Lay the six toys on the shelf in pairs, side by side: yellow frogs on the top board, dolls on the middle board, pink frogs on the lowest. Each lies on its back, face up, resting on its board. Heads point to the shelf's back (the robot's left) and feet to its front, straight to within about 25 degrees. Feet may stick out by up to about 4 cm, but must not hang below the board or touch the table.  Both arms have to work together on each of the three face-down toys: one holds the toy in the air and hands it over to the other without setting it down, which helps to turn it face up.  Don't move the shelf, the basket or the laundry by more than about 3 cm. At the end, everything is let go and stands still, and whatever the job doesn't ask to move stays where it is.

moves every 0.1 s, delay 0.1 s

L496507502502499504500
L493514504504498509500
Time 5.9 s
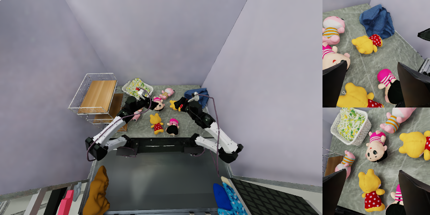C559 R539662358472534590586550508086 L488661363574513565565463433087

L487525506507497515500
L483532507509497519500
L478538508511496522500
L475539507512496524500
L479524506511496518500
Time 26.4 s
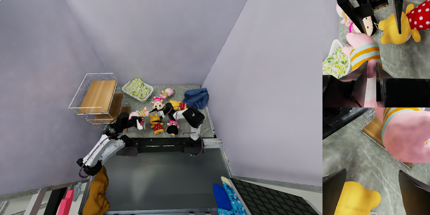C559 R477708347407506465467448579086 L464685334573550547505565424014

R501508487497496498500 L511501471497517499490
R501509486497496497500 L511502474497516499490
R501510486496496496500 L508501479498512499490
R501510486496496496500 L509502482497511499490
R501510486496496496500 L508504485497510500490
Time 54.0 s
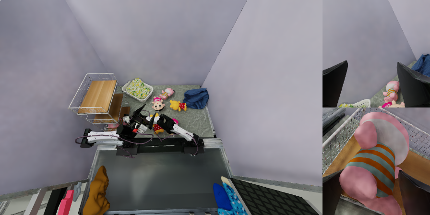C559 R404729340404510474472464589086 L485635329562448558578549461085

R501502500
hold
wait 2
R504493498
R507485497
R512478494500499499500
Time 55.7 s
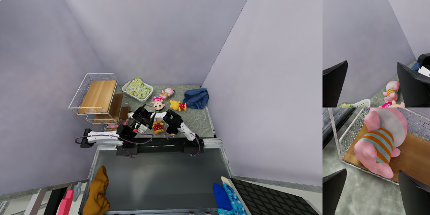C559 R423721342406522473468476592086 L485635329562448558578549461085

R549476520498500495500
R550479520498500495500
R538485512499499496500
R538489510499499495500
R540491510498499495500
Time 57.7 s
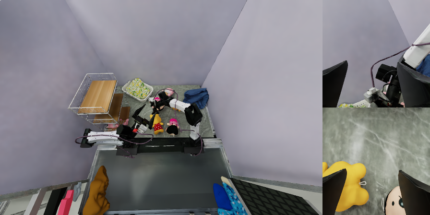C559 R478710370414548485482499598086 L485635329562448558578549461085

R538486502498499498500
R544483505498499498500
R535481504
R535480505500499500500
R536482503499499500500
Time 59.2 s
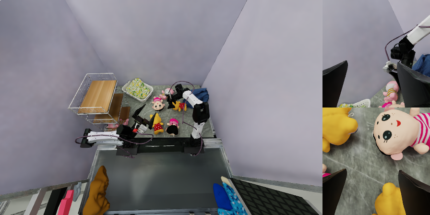C559 R519706384422562494497506600086 L485635329562448558578549461085

R535507504496500498500
R536512502495499497500
R542512506495500496500
R535510504496500497500
R535513503495500497500
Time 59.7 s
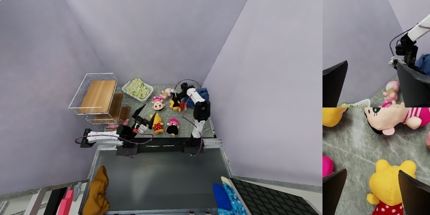C559 R532708390424565496501507600086 L485635329562448558578549461085

R534515501494499497500
R539517505494499497500
R543523507493500496500
R543525506493500496500
R532521501493499498500
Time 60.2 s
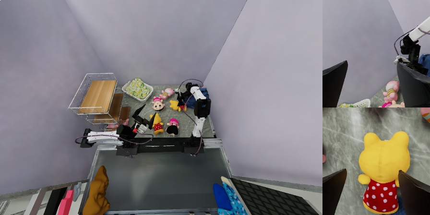C559 R546714396428569496504511599086 L485635329562448558578549461085

R528520499493498498500
R525518498493498499500
R525517499494498499500
R520514496494499500500
R517512494494499501500
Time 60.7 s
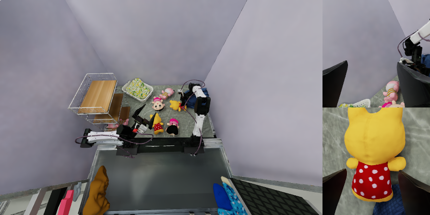C559 R556722400431572493505515599086 L485635329562448558578549461085

R513509494495499501500
R511509495495499501500
R511509495495500501500
R509507493495500502500
R504502492496499503500
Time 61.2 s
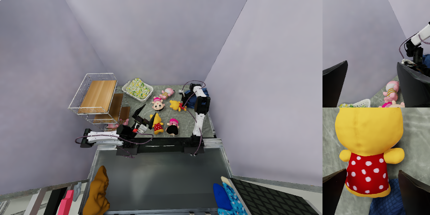C559 R560726402432573492506517598086 L485635329562448558578549461085

R499498490497499503500
R496496490497498503500
R493495489497498504500
R494495490497498503500
R496495490497499503500
R496495490497499503500
R496495490497499503500
R496495490497499503500
R496495490497499503500
R496496490497499503500
R496496491498499503500
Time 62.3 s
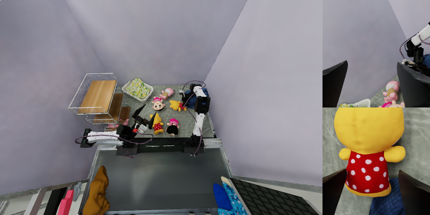C559 R560727401432573491506518598086 L485635329562448558578549461085

R496496493498499503500
R497496495499499503500
R497495496500499503500
R497495498
R497496498
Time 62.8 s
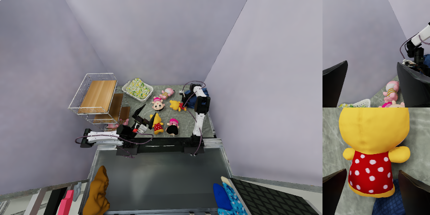C559 R560727400432572489505520598086 L485635329562448558578549461085

R497496498
R497496498
R497496498
R497496498
R497496498
R497496499
R498496499
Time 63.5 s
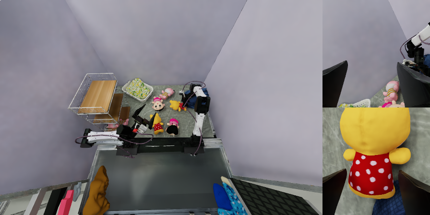C559 R559727399431571488504520598086 L485635329562448558578549461085

R499496500
R500497500
R500497500
R500497500
R500497500
R502503500502500503500
R503508500504499506500
R505513499504499506500
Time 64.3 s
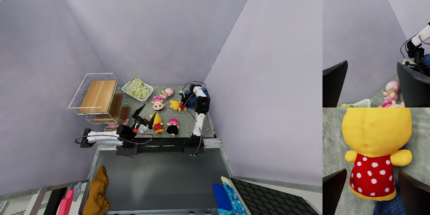C559 R559727398429570487503521598086 L485635329562448558578549461085

R506514503505500504500
R508513505505501502500
R508512505504501501500
R507508506504501500500
R506508506503502500500
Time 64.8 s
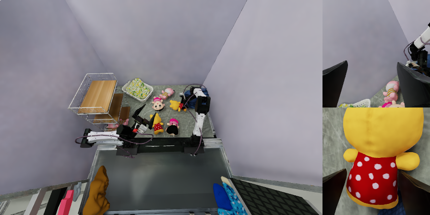C559 R559732396426566486501521598086 L485635329562448558578549461085

R507509504
R507510503501502500500
R507509503
R507506504
R506506504
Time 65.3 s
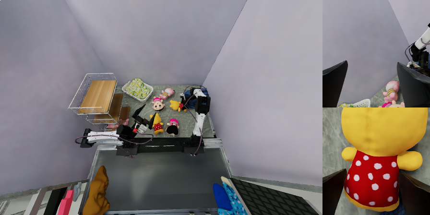C559 R559734395426566486501521598086 L485635329562448558578549461085

R506505505
R506504505
R506504505
R506504505
R506504505
R506504505
R506504505
R504503504
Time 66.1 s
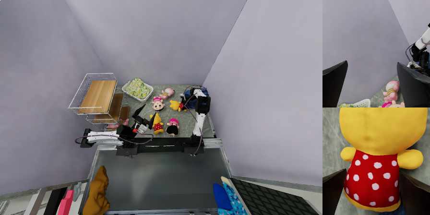C559 R560735395426566488502520598086 L485635329562448558578549461085

R502503502
R501503501
R500503501
R500502500
R500502500
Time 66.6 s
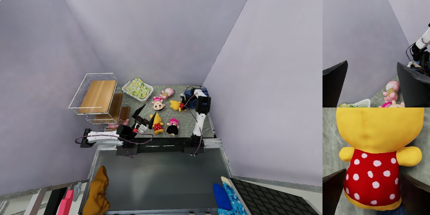C559 R561735396426566489502519598086 L485635329562448558578549461085

R500502500
hold
R500502500
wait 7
R500502500499500500460 L498503507497496499500
R501502500499500500460 L497506514494493498500
R500501500499500500460 L496510523491488498500
R500502500499500500460 L496513530489484497500
R500492496497500500460 L496516537487480497495
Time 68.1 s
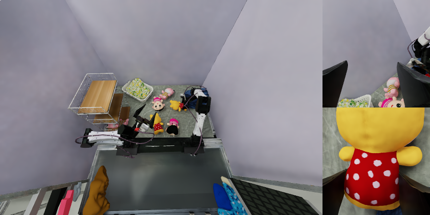C559 R561735396426566489502519598077 L485638332560452564579549464085

R500482492496500500460 L495516540485478496495
R496468493493504500490 L493514541485477494483
R492455496491508500490 L491512541486476493486
R483449496487513501490 L489511540487476491478
R474447493482516501490 L490514540487475491487
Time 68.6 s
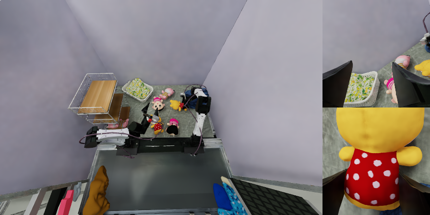C559 R561731396426566488506524597077 L488650346542468585583551477066

R466448489479518503490 L492516538488476492483
R460450488477519504490 L493517537489476492491
R459452489476520504490 L493515533490478492494
R461452491475520504490 L493514531492479492500
R462451493476520504490 L493511527494481492500
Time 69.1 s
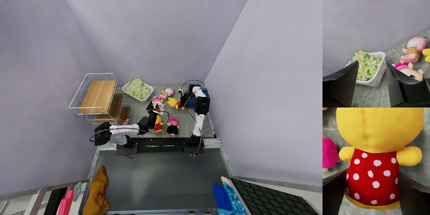C559 R551720393424564487523545586077 L488661360517482597586550494048

R462451492476520505490 L494510525495483493500
R461453491475520505490 L495507521497486493500
R461452492475520505490 L496502518498489493500
R461451495476519505490 L496497512499492493500
R461450497477519505490 L496493508500495493500
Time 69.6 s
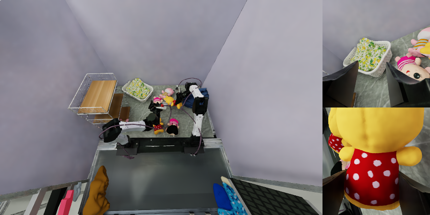C559 R539711391421559485540568562077 L488668368500488599586550506048

R461450499477518505490 L496492505501497494500
R461451499477518505490 L497493504501498495500
R461451501477517505490 L497493504501498496500
R462454501477517506490 L497493504501498496500
R462454502476517506490 L497493504501498496500
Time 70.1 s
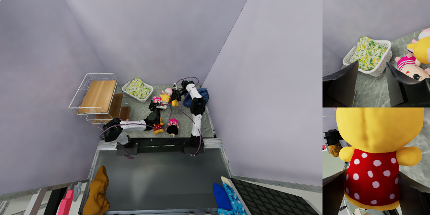C559 R527701390418555485549582531076 L488668368498489599587549507048

R462456502476516506490 L497493504501498496500
R462455504476516505490 L497493504501498496500
R462455505477515506490 L497493504501498496500
R462457505476515506490 L498495503501499496500
R463459505475514506490 L499497501
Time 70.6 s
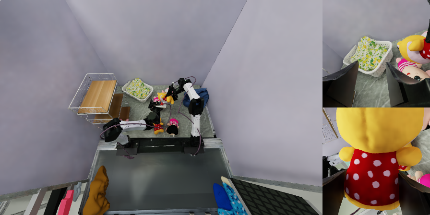C559 R515690390415550485551586496076 L487667369497488599588547509048

R464459506475514505490 L500499501
R464457507475513505490
R465459507474513505490
R465462507473512505490
R465465506472512505490
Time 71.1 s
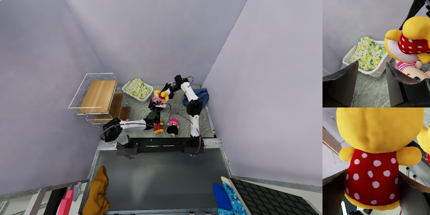C559 R504679391412545486546580463076 L487667369496488599588546509048

R466465506472511505490
R467464504473511505490
R469462503475509505490
R476469503482507504490
R479468500485505504490
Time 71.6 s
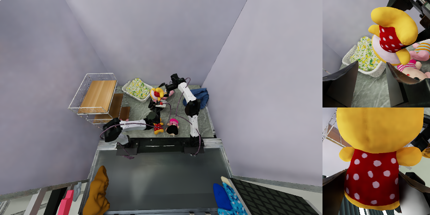C559 R493671392409540485539563433076 L487666369496488599589545509048

R482472499487504504490
R483475499488503504490
R484476497490502504490
R486476496493502505490
R487478496494501505490
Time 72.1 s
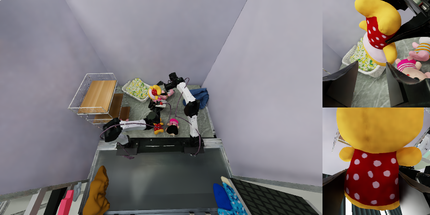C559 R489665392409537485534551421076 L487666369496488599589545509048

R489479496496501504490
R490476493497500504490
R491475491498499504490
R491474491500499505490
R493474492502499505490
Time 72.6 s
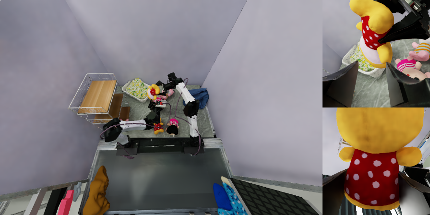C559 R486665392408536484532543416076 L487666369496488599589545509048

R495476493503499505490
R496477493503498505490
R497477493504498505490
R497477492504498505490
R497478492504498505490
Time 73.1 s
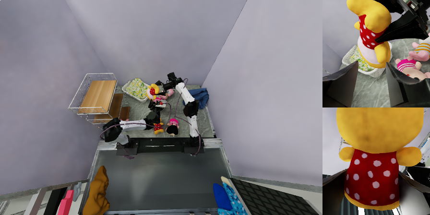C559 R485664392408536484532542415076 L487666369496488599589545509048

R497478492504498505490
R497479492504498505490
R497479492504498505490
R497479493504498505490
R497479492504498505490
R497479492504498504490
R497479492504498504490
R497479492504498504490
R497479492504498504490
R497479492504498504490
R497481493503498504490
R498485494502499503490
R500490496
